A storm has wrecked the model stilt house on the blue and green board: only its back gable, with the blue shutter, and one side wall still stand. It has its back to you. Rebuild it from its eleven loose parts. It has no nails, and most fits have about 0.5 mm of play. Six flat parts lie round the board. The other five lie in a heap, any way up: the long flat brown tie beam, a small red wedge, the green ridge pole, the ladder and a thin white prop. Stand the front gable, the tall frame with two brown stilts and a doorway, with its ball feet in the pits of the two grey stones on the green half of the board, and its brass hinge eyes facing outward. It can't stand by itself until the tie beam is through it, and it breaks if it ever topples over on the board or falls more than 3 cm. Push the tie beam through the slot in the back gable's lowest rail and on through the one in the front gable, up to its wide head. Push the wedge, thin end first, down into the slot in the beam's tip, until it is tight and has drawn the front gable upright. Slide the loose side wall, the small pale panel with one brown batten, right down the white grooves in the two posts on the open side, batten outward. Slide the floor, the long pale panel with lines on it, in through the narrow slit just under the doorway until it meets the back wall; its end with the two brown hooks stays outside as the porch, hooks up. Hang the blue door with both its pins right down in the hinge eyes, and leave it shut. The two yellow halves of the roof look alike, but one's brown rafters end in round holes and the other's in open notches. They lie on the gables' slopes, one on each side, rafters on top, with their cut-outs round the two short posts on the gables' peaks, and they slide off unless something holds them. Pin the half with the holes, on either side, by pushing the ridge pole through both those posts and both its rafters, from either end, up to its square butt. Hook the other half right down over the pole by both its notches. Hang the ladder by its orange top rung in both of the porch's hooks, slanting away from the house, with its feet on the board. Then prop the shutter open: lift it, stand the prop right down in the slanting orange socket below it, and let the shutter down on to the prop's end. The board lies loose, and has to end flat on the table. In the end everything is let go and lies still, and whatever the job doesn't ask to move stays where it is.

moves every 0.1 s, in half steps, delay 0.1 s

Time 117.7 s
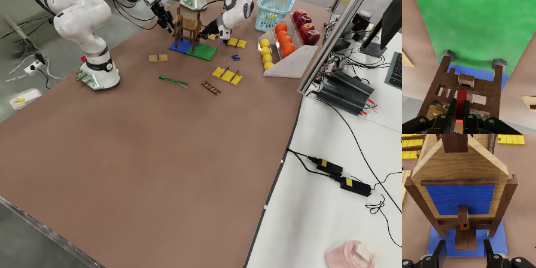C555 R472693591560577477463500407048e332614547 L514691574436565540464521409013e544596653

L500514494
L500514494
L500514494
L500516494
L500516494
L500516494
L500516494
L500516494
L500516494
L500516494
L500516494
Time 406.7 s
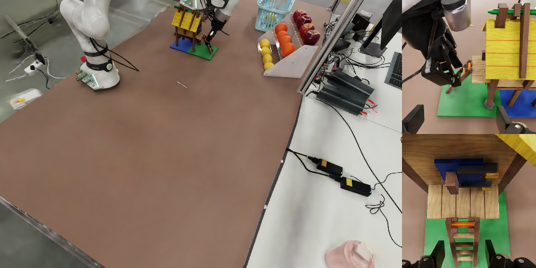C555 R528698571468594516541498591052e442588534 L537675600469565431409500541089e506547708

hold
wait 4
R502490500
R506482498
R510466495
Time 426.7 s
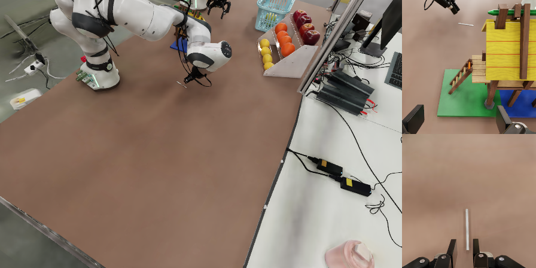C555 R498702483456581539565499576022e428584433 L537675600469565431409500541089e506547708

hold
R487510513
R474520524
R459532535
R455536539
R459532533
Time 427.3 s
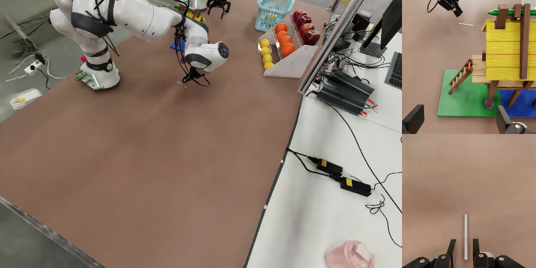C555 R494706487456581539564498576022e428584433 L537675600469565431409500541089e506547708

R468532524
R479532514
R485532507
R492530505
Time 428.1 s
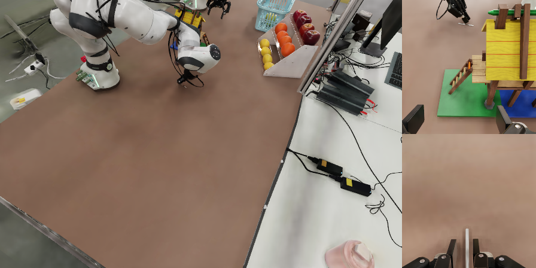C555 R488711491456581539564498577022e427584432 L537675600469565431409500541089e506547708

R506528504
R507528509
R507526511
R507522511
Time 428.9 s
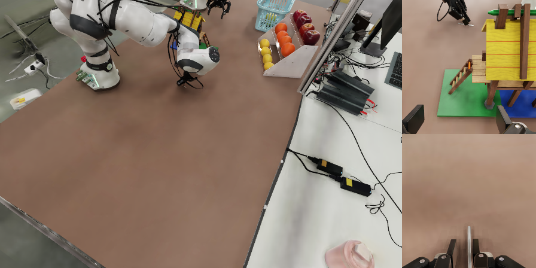C555 R488715490456581539565499576022e428585432 L537675600469565431409500541089e506547708

R510510505
R508506501
R506506500
R506506498
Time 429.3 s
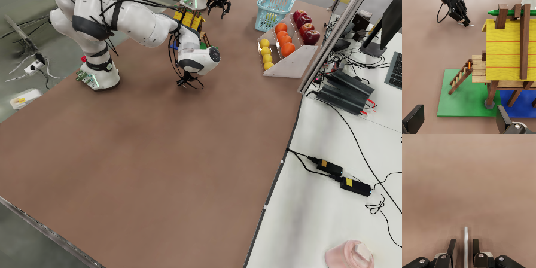C555 R488715491456581538565499576022e429586432 L537675600469565431409500541089e506547708

R506506498
R506506498
R506506498
R506506498
R506506498
R506506498
R506506498
R506506498
R506506498
R506506498
R506506498
R504506498
R504506498
R506506498
R504506498
R504506498
R504506498
R504506498
R504506498
R504506498
R504506498
R504506498
R504506498
R504506498
R504506498
R504506498
R504506498
R504506498
R506506498
R504506498
R504504498
R506502498
R504502498
R504502498
R504502498
R504502498
R506502498
R504502498
R504502498
R504502498
R504502498
R504502498
R504502498
R504502498
R504502498
R506504498502498500478
R506504498502498500478
R504504500502498500481
R502504502502498500491
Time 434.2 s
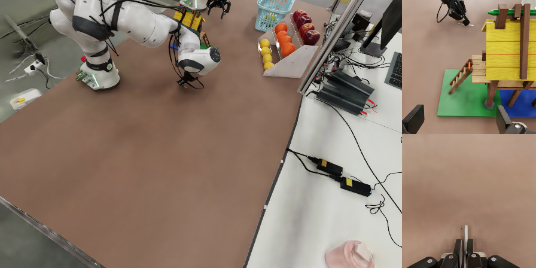C555 R489715491456581538565500576006e429586432 L537675600469565431409500541089e506547708

R502504502
R502504502
R502504502
R500504502
R500504502
R500504502
R500504502
R500504502
R500504502
R500504502
R500504502
R500504502 L473486508504512504500
R500504502 L447472516505522510500
R500504502 L449470514503520510500
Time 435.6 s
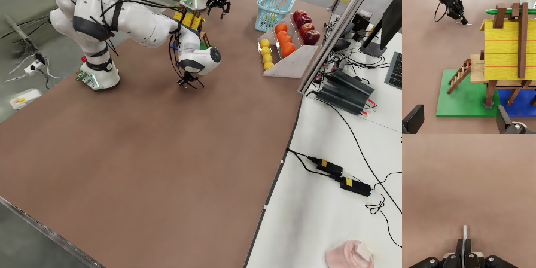C555 R489715491456581538565499576004e429586432 L535675600466566433410499544089e506547708

R500504502 L438464521503522510460
R500504502 L424460528505526510460
R500504502 L411460533507530511460
R500504502 L407462541509532511460
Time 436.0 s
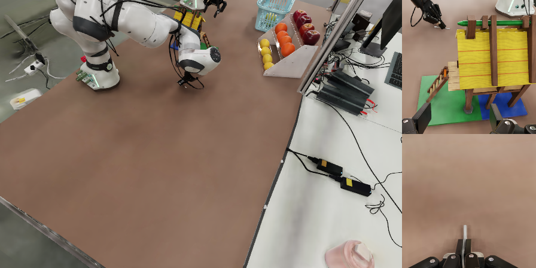C555 R489715491456581538565499576004e429586432 L525671602452565441418491556065e502548710

R500504502 L404464547509532509463
R500504502 L404466551511532509473
R500504502 L404470555511532509482
R500504502 L405472559514534507492
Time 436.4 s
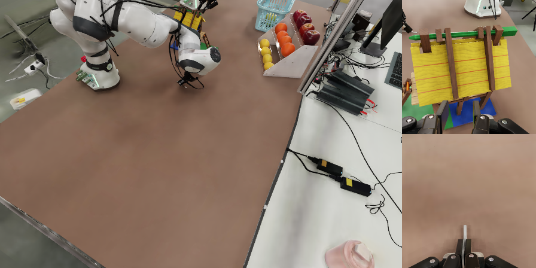C555 R489715491456581538565500576004e429586432 L513667606441565451428485568031e497548713

R500504502 L407474559514532507500
R500504502 L411476564514532505500
R500504502 L411476564516534505500
R500504502 L417476564516532503500e469506534
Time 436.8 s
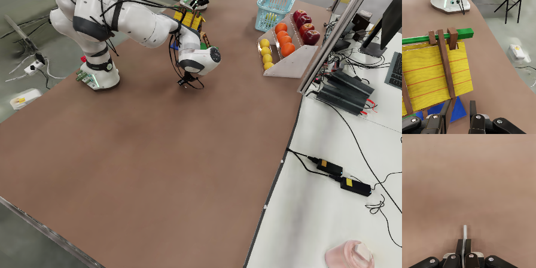C555 R489715491456581538565500576004e429586432 L499665613432565467441477578027e493549715

R500504502 L419478566516534503500
R500504502 L419480570518534501500
R500504502 L425482569516532501500
R500504502 L429484571518532499500
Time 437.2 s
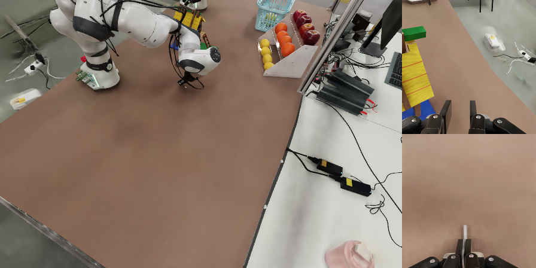C555 R489715491456581538565500576004e429586432 L486664623427567488457469585027e491549718

R500504502 L430486577520534497500
R500504502 L437488571518532497500
R500504502 L440492576519534493500
R500504502 L442496582521536492500
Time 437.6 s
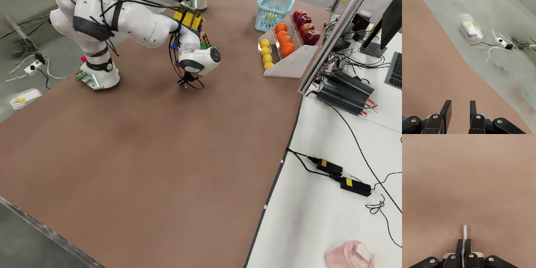C555 R489715491456581538565500576004e429586432 L478664631426568504470462587027e490549720

R500504502 L450496573519530491500
R500504502 L454498577519532489500
R500504502 L456500583521536486500
R500504502 L467498570517530487500
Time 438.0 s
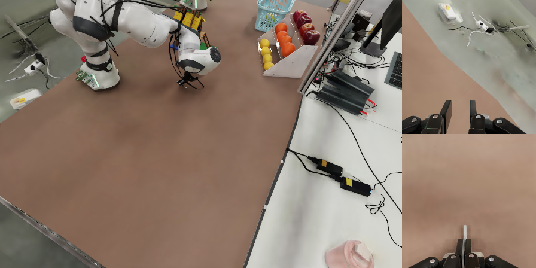C555 R489715491456581538565500576004e429586432 L471666642432570522482455587027e488550721

R500504502 L468502574519532485500
R500504502 L474506580519534481500
R500504502 L477512589522540478500
R500504502 L481514589524542474500e493502508
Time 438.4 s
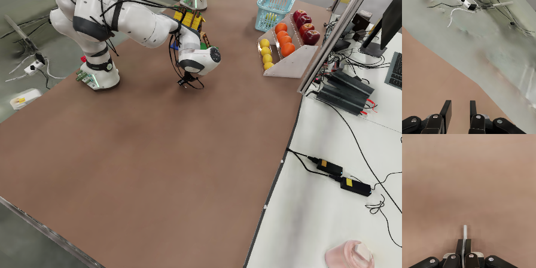C555 R489715491456581538565500576004e429586432 L466669654445573542494447584027e487550722

R500504502 L488516583522542470500
R500504502 L492516578522540470500
R500504502 L501516568520540467500
R500504502 L506516561518536469500
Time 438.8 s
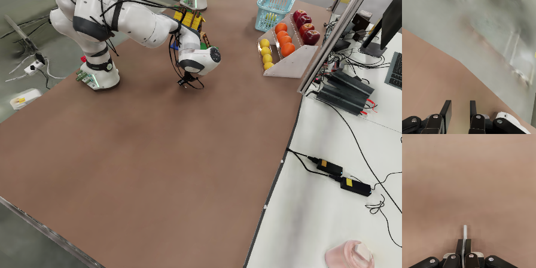C555 R489715491456581538565500576004e429586432 L466673665470576558501439579027e485551722

R500504502 L505508542514526477500
R500504502 L508508531512522479500
R500504502 L514508521509520481500e516494475
R500504502 L515510517507520481500
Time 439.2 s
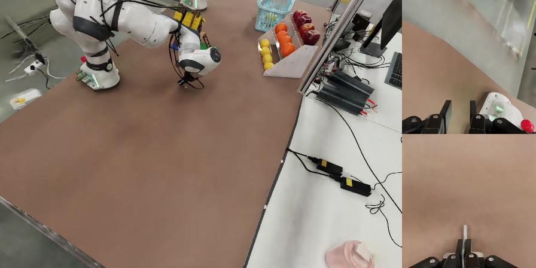C555 R489715491456581538565500576004e429586432 L468676671489575565502435576027e485551720

R500504502 L509508513505516486500
R500504502 L507508509505514486500
R500504502 L510508507503514486500
R500504502 L508506505503510488500
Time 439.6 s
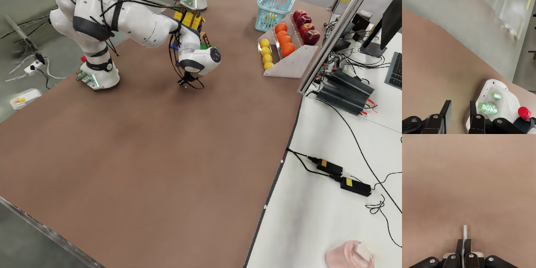C555 R489715491456581538565500576004e429586432 L469678672502574567503433574027e486551718

R500504502 L508506505503510488500
R500504502 L510508505503512486500
R500504502 L510506505503510488500
R500504502 L506504502502508494500
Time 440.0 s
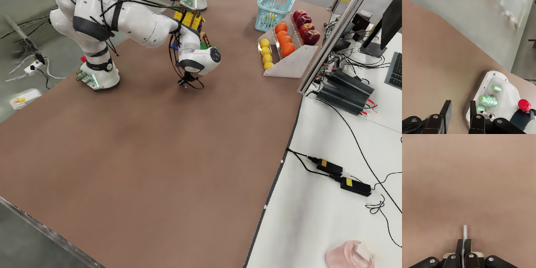C555 R489715491456581538565500576004e429586432 L471679673511574567502433574027e485551716

R500504502
R500504502
R500504502
R500504502
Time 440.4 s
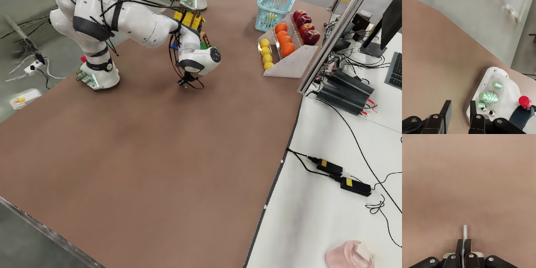C555 R489715491456581538565500576004e429586432 L471679673513573567502433574027e485551715

R500504502 L500498504
R500504502 L500498504
R500504502
R500504502
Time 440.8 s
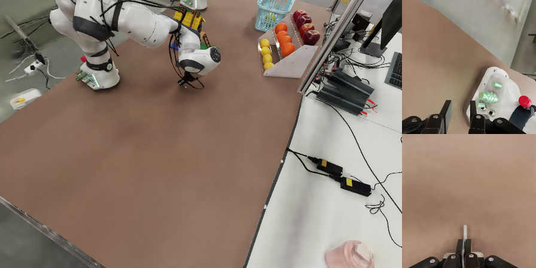C555 R489715491456581538565500576004e429586432 L471679673513573567502432574027e485551715

R500504502
R500504502
R500504502
R500504502
R500504502 L508502501500506494500
R500504502 L512506501499510486500
R500504502 L516510497499514482500
R500504502 L519512493498514478500
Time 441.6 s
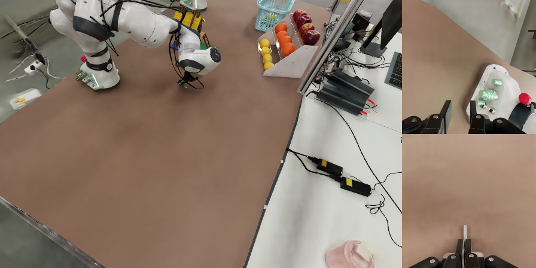C555 R489715491456581538565500576004e429586432 L472680674518572567504432573027e484552715

R500504502 L521512488496514474500
R500504502 L523512484494514471500
R500504502 L523512482492516469500
R500504502 L524510480492516469500
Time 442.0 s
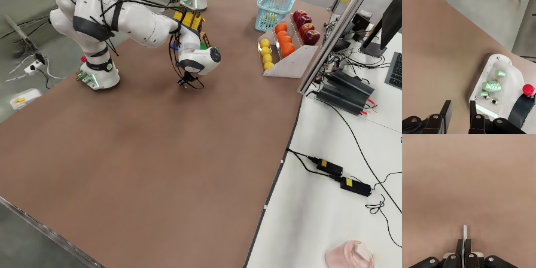C555 R489715491456581538565500576004e429586432 L474682673528572564504432574027e479554715

R500504502 L526512470491520461500
R500504502 L529514460487524455500
R500504502 L530516446484528451500
R500504502 L529516438480530448500
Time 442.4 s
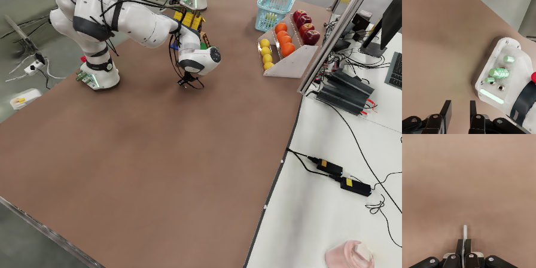C555 R489715491456581538565500576004e429586432 L476684670545569557503435576027e471559718

R500504502 L525514430478530450500
R500504502 L520512421476530450500
R500504502 L515510413472530452500
R500504502 L507508406469530454500
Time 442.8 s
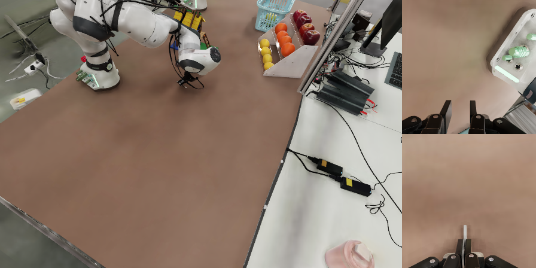C555 R489715491456581538565500576004e429586432 L479686662567561542503442581027e458568722

R500504502 L500508398465530455500
R500504502 L494508391463532459500
R500504502 L484506387461534461500e430602527
R500504502 L479504384461534463500
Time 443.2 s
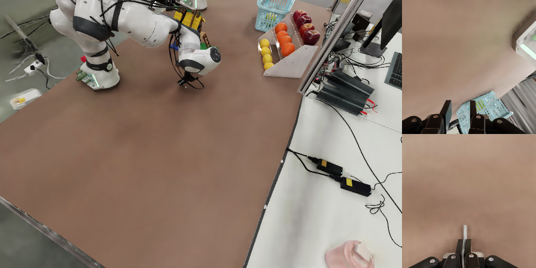C555 R489715491456581538565500576004e429586432 L479686648585549519506455589027e448580726

R500504502 L470502385460534465500
R500504502 L466500385460532469500
R500504502 L473500410468524476500
R500504502 L471500410468524478500
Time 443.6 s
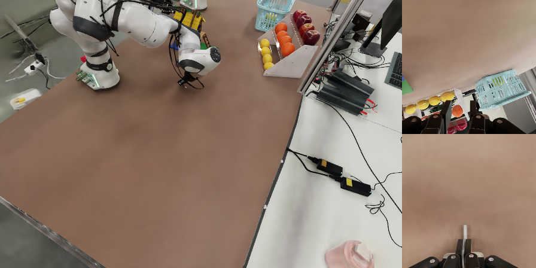C555 R489715491456581538565500576004e429586432 L476686635592539501513467594027e442590729

R500504502 L465498405467526480500
R500504502 L466498415471524482500
R500504502 L463498411469526484500
R500504502 L459500405467526484500
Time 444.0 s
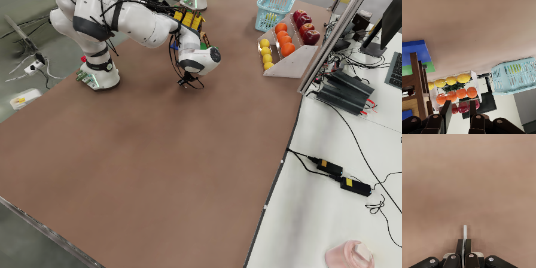C555 R489715491456581538565500576004e429586432 L472685624594530486521477595027e438600730

R500504502 L463500411469524486500
R500504502 L469500407469524486500
R500504502 L475500408471522488500
R500504502 L481500410473522488500
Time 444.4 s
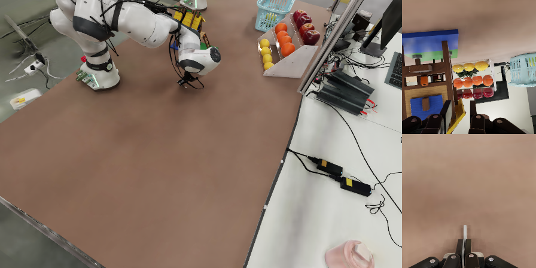C555 R489715491456581538565500576004e429586432 L467685613594520471532489594027e435609730

R500504502 L484500419477518490500
R500504502 L487498437480514495500
R500504502 L496496448484510497500
R500504502 L503496456488508497500
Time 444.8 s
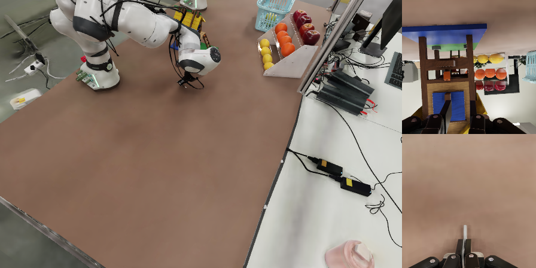C555 R489715491456581538565500576004e429586432 L466686605592514464537494593027e433616729

R500504502 L507496460490508499500
R500504502 L509496463490508499500
R500504502 L509496465492506499500
R500504502 L511496467492506499500
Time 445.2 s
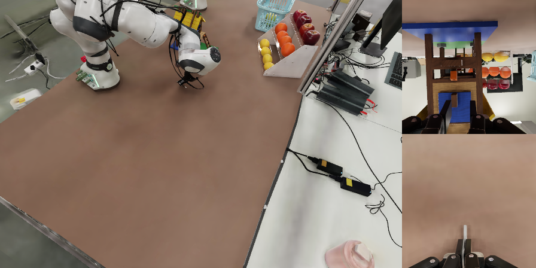C555 R489715491456581538565500576004e429586432 L467686602592512462538496592027e433618728

R500504502 L510496469492506499500
R500504502 L508496471492506501500
R500504502 L504496476492506501500
R500504502 L501494480494506502500
